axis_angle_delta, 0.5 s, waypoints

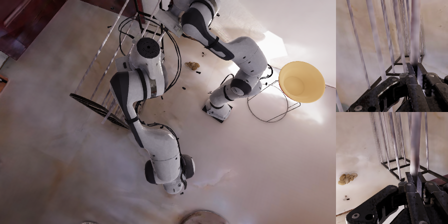R 450 -237 706, 36 4 -93, 93 10 36, 11. L 410 78 715, 36 2 -93, -93 -10 -36, 11. Camera 59 282 1468, 15 -20 -97, -80 -59 0

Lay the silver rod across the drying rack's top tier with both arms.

right position: 3.4 -2.0 6.9; rotation: -0.01 -0.74 -0.67 19.9; gripper: 0.0
left position: 10.7 -1.9 6.8; rotation: 0.04 -0.76 -0.65 19.8; gripper: 0.0
